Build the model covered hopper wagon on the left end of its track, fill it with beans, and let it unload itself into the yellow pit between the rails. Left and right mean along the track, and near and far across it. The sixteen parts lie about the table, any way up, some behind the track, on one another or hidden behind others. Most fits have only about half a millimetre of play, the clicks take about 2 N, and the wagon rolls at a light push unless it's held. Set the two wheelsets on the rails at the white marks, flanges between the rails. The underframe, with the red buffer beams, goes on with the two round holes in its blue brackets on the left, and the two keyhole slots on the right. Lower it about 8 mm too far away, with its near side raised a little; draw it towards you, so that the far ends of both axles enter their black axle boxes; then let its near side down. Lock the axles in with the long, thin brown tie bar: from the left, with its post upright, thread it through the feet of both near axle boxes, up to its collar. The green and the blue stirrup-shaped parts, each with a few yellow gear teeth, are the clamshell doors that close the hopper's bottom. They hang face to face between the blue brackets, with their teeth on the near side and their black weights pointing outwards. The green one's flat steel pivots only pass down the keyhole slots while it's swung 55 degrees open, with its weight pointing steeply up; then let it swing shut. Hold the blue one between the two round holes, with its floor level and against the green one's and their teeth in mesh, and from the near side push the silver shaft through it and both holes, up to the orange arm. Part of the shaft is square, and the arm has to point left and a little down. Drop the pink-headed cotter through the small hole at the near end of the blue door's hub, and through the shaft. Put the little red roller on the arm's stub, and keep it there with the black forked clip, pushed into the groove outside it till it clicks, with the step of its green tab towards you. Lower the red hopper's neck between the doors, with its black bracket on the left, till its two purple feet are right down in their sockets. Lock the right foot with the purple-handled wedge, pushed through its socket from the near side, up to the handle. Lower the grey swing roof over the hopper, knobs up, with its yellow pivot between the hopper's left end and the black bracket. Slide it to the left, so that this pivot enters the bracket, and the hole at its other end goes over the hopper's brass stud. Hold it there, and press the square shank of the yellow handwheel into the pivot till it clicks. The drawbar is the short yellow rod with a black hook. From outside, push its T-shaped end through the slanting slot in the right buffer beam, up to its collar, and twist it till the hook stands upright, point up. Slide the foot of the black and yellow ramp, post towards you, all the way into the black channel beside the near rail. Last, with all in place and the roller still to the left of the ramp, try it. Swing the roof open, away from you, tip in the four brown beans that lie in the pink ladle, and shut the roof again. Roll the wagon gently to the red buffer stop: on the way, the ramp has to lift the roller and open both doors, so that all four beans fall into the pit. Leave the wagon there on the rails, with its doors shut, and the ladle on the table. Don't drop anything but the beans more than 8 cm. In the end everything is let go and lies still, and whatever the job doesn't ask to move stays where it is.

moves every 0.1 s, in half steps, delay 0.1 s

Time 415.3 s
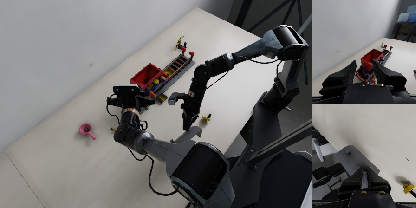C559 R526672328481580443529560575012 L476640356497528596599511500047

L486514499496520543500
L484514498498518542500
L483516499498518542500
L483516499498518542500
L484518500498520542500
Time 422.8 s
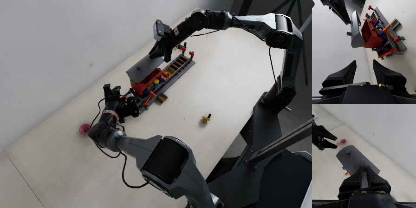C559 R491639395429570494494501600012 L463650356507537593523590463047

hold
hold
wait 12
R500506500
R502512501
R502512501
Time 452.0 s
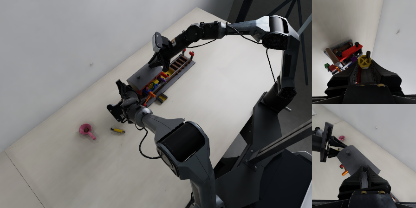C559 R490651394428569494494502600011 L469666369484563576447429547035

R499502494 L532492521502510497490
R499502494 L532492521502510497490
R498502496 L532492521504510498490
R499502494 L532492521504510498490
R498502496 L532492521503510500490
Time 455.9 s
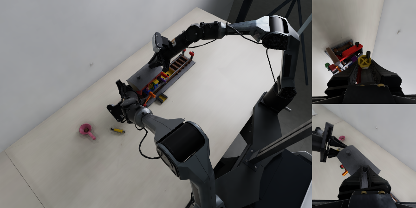C559 R490651393428569493494503600012 L469666369485563576447430547035

R491494454494492501490 L570486531507522488490
R491494454496492502490 L570486531506524489490
R493496461496494502490 L566488530507522491490
R493496467497494500490 L560488527506520492490
R494496472 L554490525505520494490
R494496472 L554490525506518492490
R495498478497496500490 L551490523505516494490
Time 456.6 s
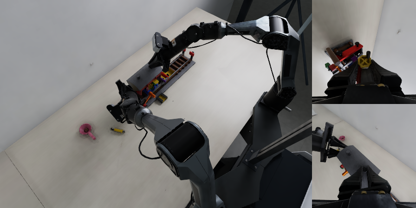C559 R490651393428569493494503600012 L469666368485563576447430548035

R497498482 L545492521505514494490
R497498482 L545492521503514493490
R497498488500498500490 L541494520502514494490
R498500493 L535494517502510494490
R499500492 L535494517504512495490
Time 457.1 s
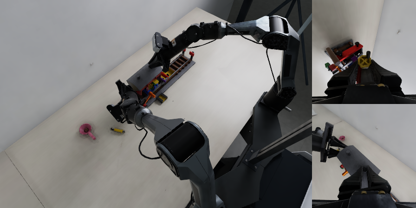C559 R490651393428569493494503600012 L469666368485563576446430547035

R500500497 L530496514502510497490
R500500503501500498490 L524498512501510498490
L526496513502508497490
R500500500 L526496513502508497490
R501498498 L526498513502508497490
R500498497 L526498513502508497490
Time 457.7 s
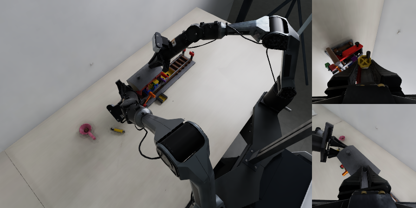C559 R490651393428569493494503600012 L469666368485563576447430547035

R501496496 L526496513502508497490
R501496496 L524496512502508497490
R501496493 L524498512502508497490
R501494493 L522498510501508498490
R501494493 L521498509501508498490
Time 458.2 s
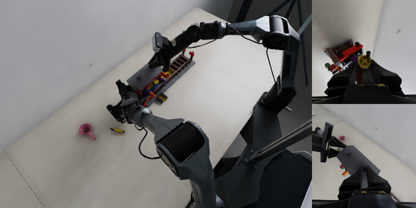C559 R490651393429570494494503600012 L469666369485563577447430547035

R501494493 L521498509501506496490
R499494492 L521498509501506496490
R499494492 L521498509501506496490
R499494492 L519496508501508498490
R499494492 L519496508501508498490
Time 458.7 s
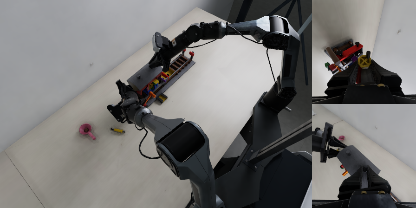C559 R490651393429570494495503600012 L469666369485563577446430547035

R499494492 L519498508501508498490
R499494492 L519498508501508498490
R498494493 L519496508500508500490
R499492492 L515498507500506500490
R499492492 L509498505501504498490
R499490492 L507500503
R499488492 L506500502500502500490
R499488492 L506500502
R498486493 L506500502
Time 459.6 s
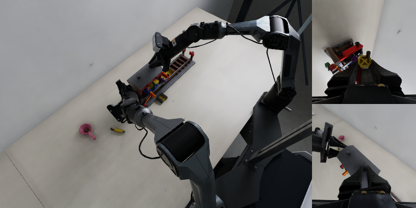C559 R490651393429570494495503600012 L469666369485563577446430547035

R498486493 L506500502
R498484493 L506500502
R498484493 L506500502
R498486493 L506500502
R498486493 L503500502
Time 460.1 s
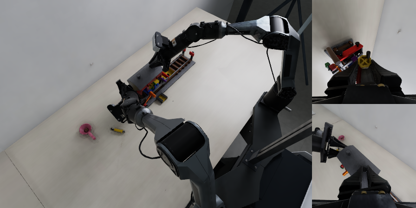C559 R490651393429571494495503600012 L470666369486563577446430547035

R498486493 L503500502
R500500500500500500490 L500500500
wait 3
L497500498
L497500495
L497500495
L497500495
R497500498 L502500497
R497500495500498503490 L506498499501504498490
R495500493 L510498500
R493502492 L515496504502506497490
R492502491 L519496505502508497490
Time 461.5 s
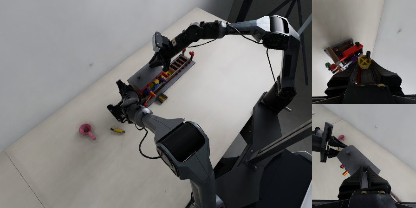C559 R490651393429571494495503600012 L470666369486563577446430547035

R492504488499498504490 L523494506502510497490
R492504488 L527494508504510495490
R492504488 L530494511505512494490
R493502489 L536492513505512494490
R493504489 L539492516503514493490
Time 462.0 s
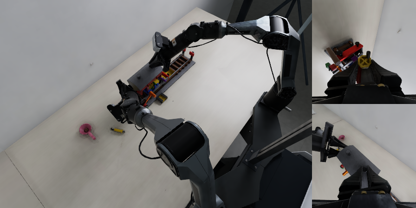C559 R490651393429570494494502600012 L470666369486562577447430547035

R493504489 L539492516504516495490
R493504489 L539492516504518498490
R493504489 L539492516503520502490
R493502489 L539492516503520502490
R493502489 L539492516504514495490
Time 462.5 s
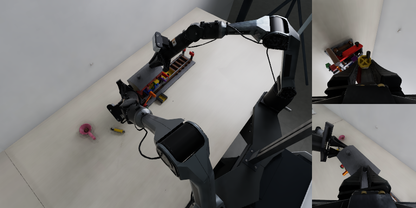C559 R490651393429570494494502600012 L470666369486562577448429548035

R493504489 L537492514504508488490
R493504489 L539492516505504481490
R493502489 L539492516506502479490
R492502488 L539492516505506484490
R493502489 L537492514504508488490
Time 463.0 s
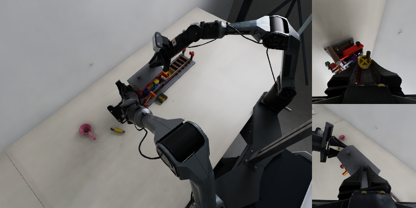C559 R490651393429570494494502600012 L470666369486562577443432545036

R493502489 L537490514504514495490
R492504488 L539490516503520502490
R492504488 L539490516503524510490
R492502488 L539490516502528514490
R493502489 L539492516502524507490
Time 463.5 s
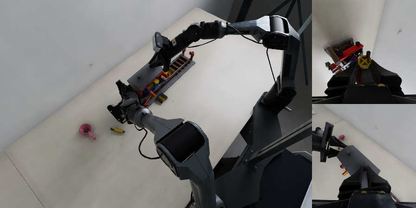C559 R490651393429570494494502600012 L470666369487562577446430547036

R493502489 L537492514503518502490
R492504488 L539492516503512493490
R492502488 L537492514504508485490
R493502489 L539492516505504481490
R493502489 L537492514507504482490
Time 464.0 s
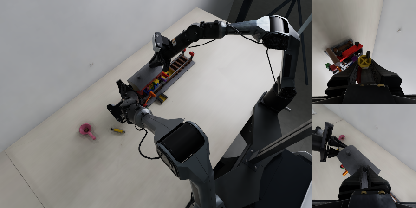C559 R490651393429570494494502600012 L470666369487562577445431547036

R492502488 L537492514505512491490
R492502488 L539492516503516500490
R492502488 L539492516504516498490
R492502488 L537492514504516498490
R493502489 L537492514502514497490
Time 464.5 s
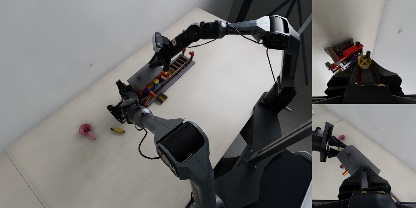C559 R490651393429570494494502600012 L470666369487562577446430547036

R492504488 L537492514504514495490
R492504488 L537492514504514495490
R492502488 L537492514504514495490
R492502488 L537492514504514495490
R493502489 L539492516504514495490
R493502492 L533492513504512495490
R497502495500500500490 L528494510502510497490
R497502498 L525494507502510497490
R498502499 L519496505502508497490
R500500500 L515496504501506498490
R502500501 L512498502
L508498499501504498490
L502500497500502500490
L499500494
L501500496
L502500494
L501500493
L499500492
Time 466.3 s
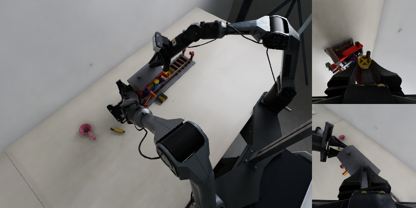C559 R490651393429570494494502600012 L470666369487562577447430547036

L497500490
L497500490
L496500489
L493500489
L493500489
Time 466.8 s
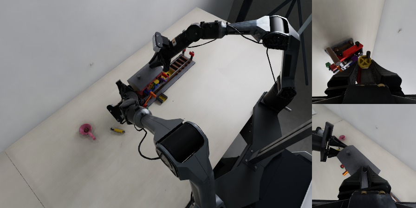C559 R490651393429570493493503600012 L470666368487562577446430547036

L492500488
L493500489
L493500489
L493500489
L493500489
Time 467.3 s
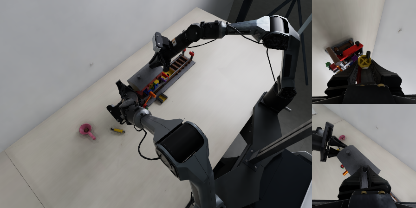C559 R490651393429570493493503600012 L470666368488562578446430548036

L493500489
L493500492
R499500504 L493500492
R501500506 L494500495
R501500506 L494500495
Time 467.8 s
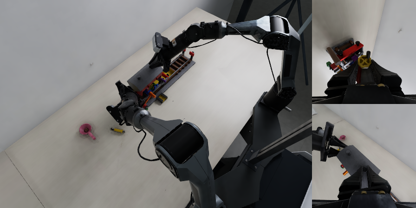C559 R490651392429570493493503600012 L470666368489562578446430548036

R501500506 L495500496
R501500506 L494500498
R501500506 L494500498
R501500506 L494500498
R501500506 L496500499
R501500506 L496500499
R499500504 L496500499
L496500499
hold
L499500502
L499500504
L498500506
L498500506
L498500506
L498500506
L498500506
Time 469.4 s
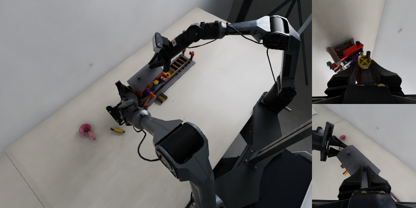C559 R490651392429570493493503600012 L470666367489562577446431548036

L498500506
L498500506
L498500506
L499500504
L499500504
hold
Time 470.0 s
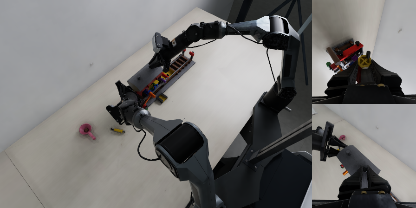C559 R490651393429570493493503600012 L470666368488562577447430548036

hold
hold
hold
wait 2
R500500500500500500526
R500500500500500500526
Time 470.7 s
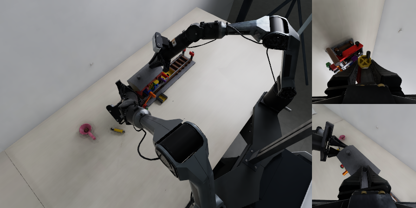C559 R490651393429570493493502600015 L470666368488562577447430548036

R501500498498500499519
R504506498 L497500498
R504506498 L495500496
R504506498 L495500496
R504506498 L495500496
R510500497
R517496498
R527484498
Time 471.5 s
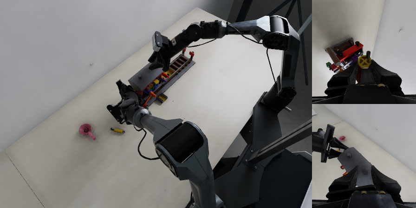C559 R490649393428569493493502600036 L470666369489562577447430548036

R536478500
R543472504
R548470507501500496500
R537482509
R522496507
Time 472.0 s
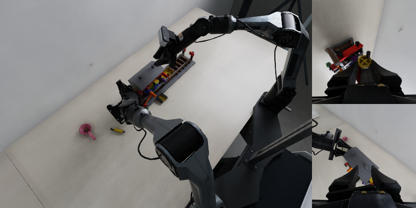C559 R497642392428569493493503600036 L470666369489562577447430548036

R512508507
R509514507
R509512507
R508512509
R507510508
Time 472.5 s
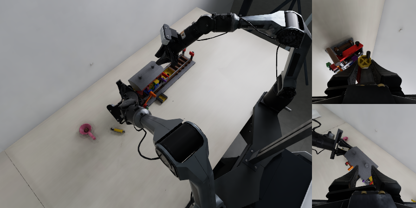C559 R497642392429570493493503600036 L470666369489562577447430548036

R505504504
R502502501
hold
hold
hold
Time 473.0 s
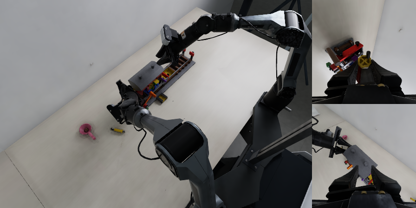C559 R498643393430571493493502600036 L470666369489562577447430548036

R498498496488510506494
R495498493475520508494
R493496492465528508500
R491492495461532510500
R491490495460534509500
R493490497459532506500
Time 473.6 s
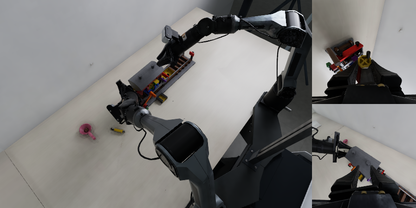C559 R499644392428568491506519598031 L470666368489562577447430548036

R493490497458532505500
R493490497458532505500
R494492498458532505500
R493492499461532504500
R494492501461532504500
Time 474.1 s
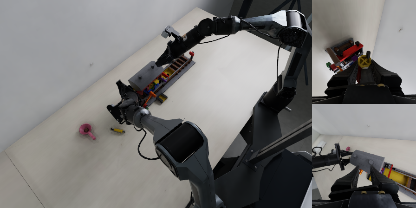C559 R498644390425565488525545586031 L470666368489562577447430548036

R493492502459534503500
R494492501459532503500
R493492502459532503500
R493492502459532503500
R495492503459532503500
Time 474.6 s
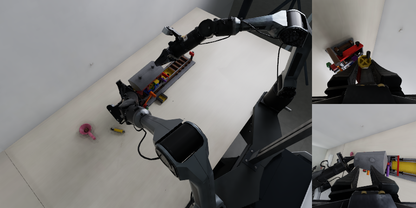C559 R498644390423562486543567561031 L470666368489562577447430548036

R495492503460532502500
R496492505460532502500
R496492505459532500500
R496494505459532500500
R495494506458532502500
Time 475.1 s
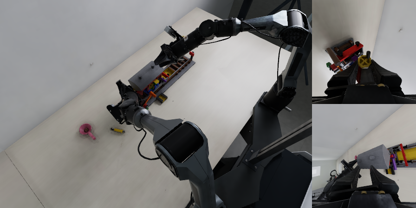C559 R498644390421559486553579531031 L470666368489562577447430548036

R495494506460532502500
R497494507460532502500
R497494507459532500500
R498496506459532500500
R497496507459532500500
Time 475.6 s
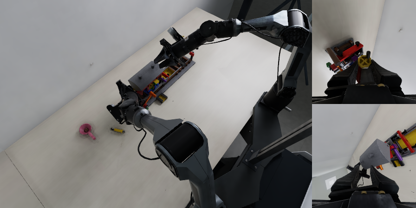C559 R499644390419557486558582497031 L470666368489562577447430548036

R498496509459532500500
R498496509459532500500
R498496509459532500500
R498496509459532500500
R500498510459532500500
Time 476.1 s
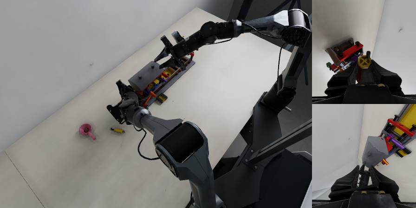C559 R499645390417555487556576467031 L470666368489562577447430548036

R500498510459532500500
R498498512460532499500
R498498512460532499500
R500498513457532499500
R501500511457530499500
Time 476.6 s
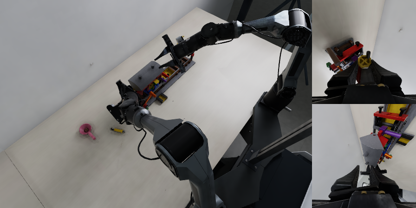C559 R500646390416553489546560435031 L470666368489562577447430548036

R501500511457530499500
R501500511460532499500
R501500511460532499500
R503502512457532499500
R503502510457532499500
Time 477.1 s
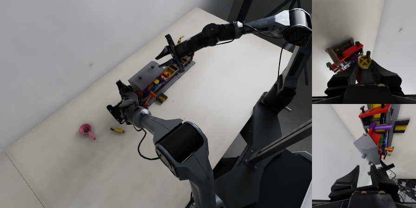C559 R500646391415552491532538413031 L470666368489562577447430548036

R501502511457532499500
R503502512457532499500
R503502512457532499500
R503504512457532499500
R504504514457532499500
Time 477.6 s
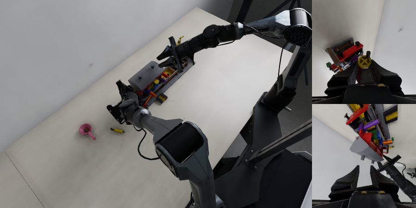C559 R501647392414551494514512402031 L470666368489562577447430548036

R503502512472522500500
R501500508484514500500
R499498507494508501500
R501498506497506500500
R499500504
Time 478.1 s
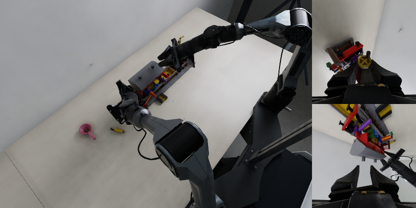C559 R501648393414551496505500400031 L470666368489562577447430548036

hold
hold
hold
hold
hold
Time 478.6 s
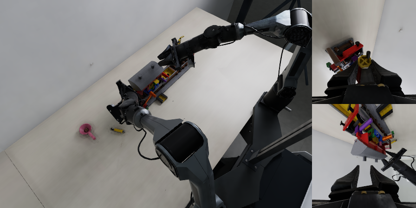C559 R501647394414551497503500400031 L470666368489562577447430548036

hold
R491508495500496500500
R479516494500494503500
R472522493502494504500
R468524495505494504500
R473518496505494504500
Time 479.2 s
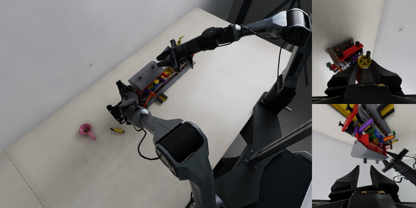C559 R500650394414550497503499400031 L470666368489562577447430548036

R475512496503494502500
R477508497
R477506497
R478506495
R477508494
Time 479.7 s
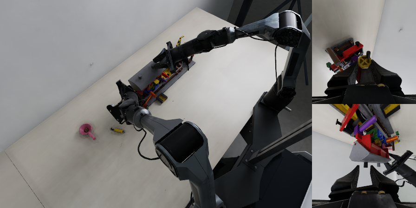C559 R496653394413550496504500400031 L470666368489562577447430548036

R478508493
R484506495
R489502494
R493500497
R493500497
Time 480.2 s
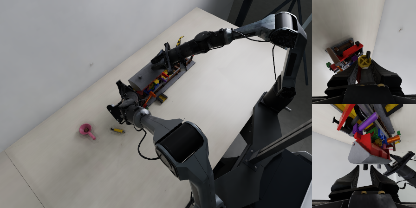C559 R494654394413550496505500400031 L470666368489562577447430548036

R493500497
R493500497
R493500497
R495500496
hold
hold
